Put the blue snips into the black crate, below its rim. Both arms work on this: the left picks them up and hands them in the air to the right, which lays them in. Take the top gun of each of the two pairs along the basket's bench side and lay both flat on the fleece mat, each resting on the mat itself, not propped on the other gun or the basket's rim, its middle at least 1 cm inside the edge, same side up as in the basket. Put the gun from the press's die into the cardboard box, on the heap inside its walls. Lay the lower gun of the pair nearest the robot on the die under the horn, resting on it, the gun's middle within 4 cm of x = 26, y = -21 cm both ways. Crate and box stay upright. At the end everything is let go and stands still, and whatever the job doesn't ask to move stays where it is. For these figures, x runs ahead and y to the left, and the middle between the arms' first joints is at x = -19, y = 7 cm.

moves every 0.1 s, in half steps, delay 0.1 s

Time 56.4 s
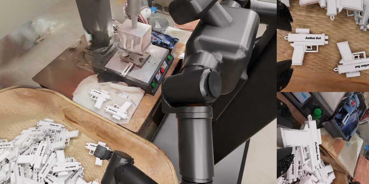C554 R592716471487571570599501517040e663616418 L472759306489599510538495592061e525641260

R561506509496504498490 L505560476500500496500
R545504507498504496490 L504544484
R522502504 L499522494
R508500503 L500508500
hold
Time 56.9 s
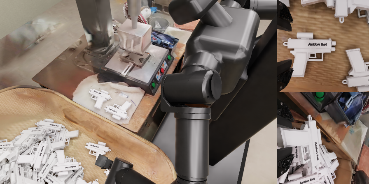C554 R602718472491572568599499514040e664609419 L473768302491599510538495592061e523644263

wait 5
R510516517502492500490
R522536535504484498490
R540558555507478495490
R545572565507474495490
R540572557505480494490
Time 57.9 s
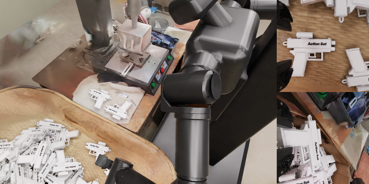C554 R607728480481570568596498529040e663613422 L473768302491599510538494592061e523644263

R529566545505488494490
R509558527502494498490e487552492
R500554516e485550486
R497544512
R495538509
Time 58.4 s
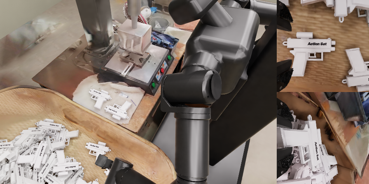C554 R611742488478570569594495534040e661622423 L473768302491599510538494592061e523644263

R496522504500498500517
R498510500500498500517
R498502500500500500515
R498500500500500500508
hold
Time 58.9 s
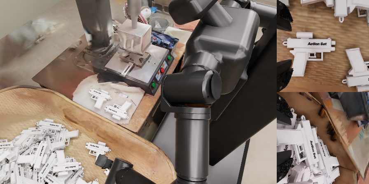C554 R611744488478569569594495535054e660626423 L473768302491599510538494592061e523645263

hold
hold
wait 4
R499476494 L481512510
R497450488 L460526520
R487420476 L432540535502500502500
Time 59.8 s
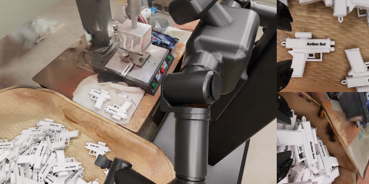C554 R610741487478570568594495534055e660623423 L471770303491599510538495592061e521646265

R473402467 L415550543502502504500
R466410464 L421552542
R465426468e510446483 L434550537502502502500
R472448477e506464481 L461542522
R482460484 L479536512
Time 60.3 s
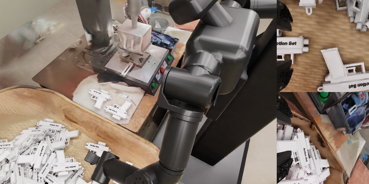C554 R603721479478570568594495535055e664608422 L454783312489599511540494592061e510657280

R493480493 L494520503
R498492498 L498506502
hold
hold
hold
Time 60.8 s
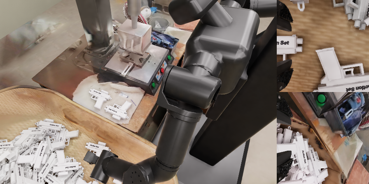C554 R602718478478570568594496535055e664605421 L453786312489599511540494592061e508659284

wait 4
L500510500
L500520500
L502518502500500500485
L502510504500500500485
L500504502502500500460
L502502502502500500460
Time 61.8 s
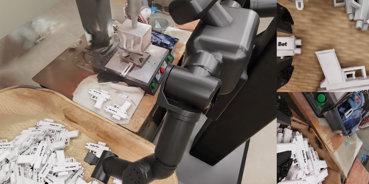C554 R602718478478569568594495535055e664605421 L453789312489599511539494592043e507659286

L502500500500500500460
L504500500500500500462
L504474502500500500462
L502448502500500500462
L498414514502506504490
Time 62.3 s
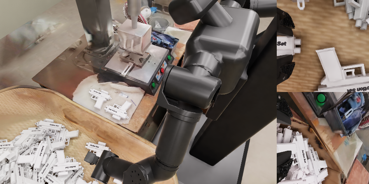C554 R602718478478569568594495535055e664605421 L453786312489599511539494592038e508658283

L503394525505514509490
R477496487502492502500 L508380535507518511490
R452490477504482504500 L510376533507518511490
R418484457503470506500 L508372539507520511490
R395480446505462509500 L506372537507520513490
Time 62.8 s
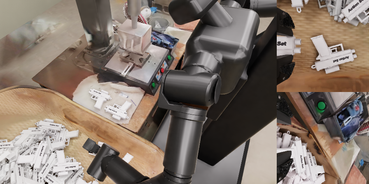C554 R594716474469567567589496545055e664606422 L454754321482597518552494585038e512645267

R382478439505458511500 L508378551505522513490
R380478436503458510500 L513386562503522510490
R381478432503456510500e494526513 L512402588503524506490
R383480429505456511500e493534509 L511418602503524506490
R389488427505458511500 L510442624502524504490
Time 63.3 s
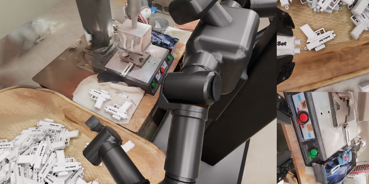C554 R568711460443562555569499573055e663611427 L456730336479595524566496575038e510638263

R386490423505456513500 L513460634498522502490
R388494417505456511500 L514472644498522500490
R393498414505456511500 L512478648500522498490
R395502410505456511500e473570511 L512482646498522498490e425536616
R397506410507456511500e467574504 L514482644498522498490e420514618
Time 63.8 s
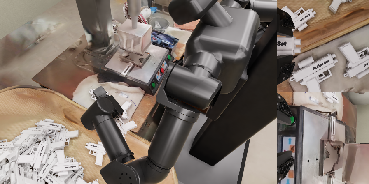C554 R538710437420552528532499595055e658626434 L461723371484596524580498560038e495652287

R401510411505458511500 L513482638496522500490
R399508410505456511500 L517484641496522500490
R403508413507458511500 L517484637496520498490e441482628
R407506417507460511500 L516484631496520498490e440462620
R423508429505466507500 L507484603496518502490
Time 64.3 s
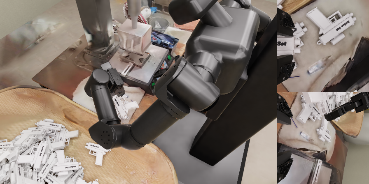C554 R514712415410544499496495600055e647643436 L464720403490597523589499546038e482652316

R434506442503472506500 L508486589496514502490
R454504459502480504500e466536494 L506494559498510500490
R469504472502486504500e477526491 L505494543500508500490e474464537
R485504486502494502500 L500498518e477470511
R494504495 L496498504
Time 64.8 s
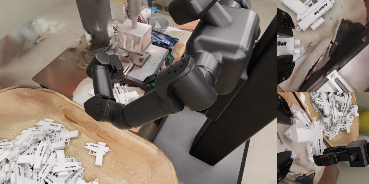C554 R504712406410541486481493598055e639652436 L466718418492597523592499538038e476647331

R500502496
hold
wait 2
R479512494
R457520489
R439524485500500500500
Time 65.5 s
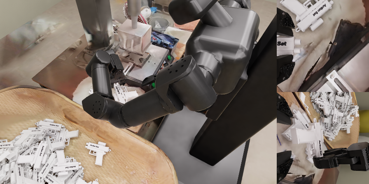C554 R500714405410541486481493598055e635656435 L466718418491597522593500538038e475645332

R435526485500502498500
R449522488
R463516492
R482512496500498500460
R492504497500498500460
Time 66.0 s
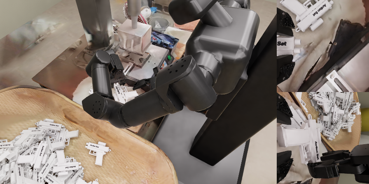C554 R489719402410542487482493598049e626663430 L466718418491597522593500538038e475645332

R500502498500500500460
R500500500500500500461
R500500500500500500461
R500500502500500500461
L500500500500500500522
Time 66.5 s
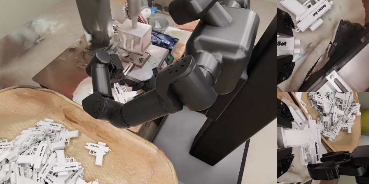C554 R489719402410542486482493598040e626663430 L465718418491597522593500538038e474645332

L500500500500500500522
L500498500500500500520
L500498500500500500511e484482498
L498474500e476470495
L494450497
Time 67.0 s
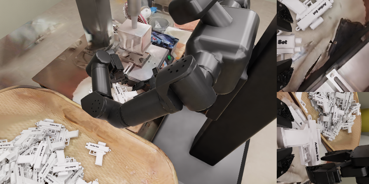C554 R489719402410542486482493598040e626663430 L466717418492597522593499538059e473644330

R505498513500510500490 L494436485504494504505
R509494527498518500490 L496438467508490505505
R517486546498532502490 L493452433513482508513
R523480563498544502490 L492464409517476510511e508496356
R530480570496552502490 L494476407515478508515e515488361
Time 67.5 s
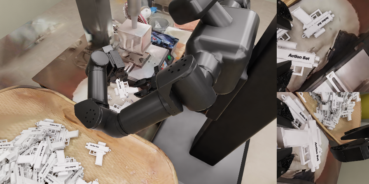C554 R491718410409542502499494600040e629662425 L465703409485595528588500547066e471640318

R532480576496554502490 L495478419513482508511
R529482580496554502490 L498484443509486505510
R525484581498556502490 L499490458508490505506
R521488583498556502490e479510470 L500494482504496502500
R519494583496554500490e470518483 L499500492
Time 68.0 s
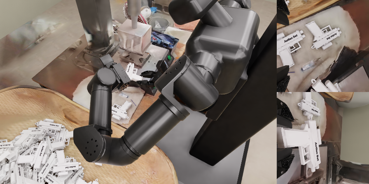C554 R498713431420541544547497588040e631660409 L464699393477591534582499557081e475638294

R511494582498552500490
R509496581498554502490
R509502578498550502490e441526483
R508502573498546502490e443528504
R502498559500536502490
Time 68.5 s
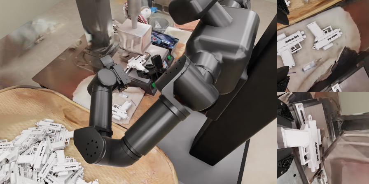C554 R503713453451543576584499554040e619665403 L464699393477591534582500558082e475637293

R501498546500530502490
R502500534500520500490e469518529
R499498526500514500490e476516534
R497496512502506500490
R496498502
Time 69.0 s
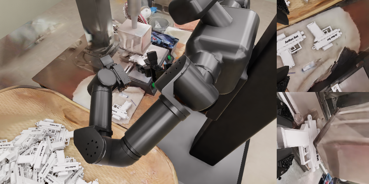C554 R504713461465543583592499539040e611669406 L464699393477591534582500558082e475637293

hold
hold
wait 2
R492502517
R484504536
R478506556e479512558
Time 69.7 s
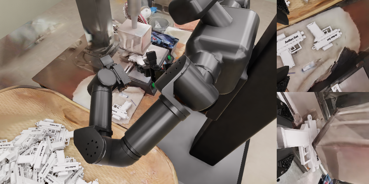C554 R502713463465543583592499539040e610670408 L464699393477591534582500558082e475637293

R475508562e476514572
R478510552
R484518534
R494526517e490502537
R497526508e491502543
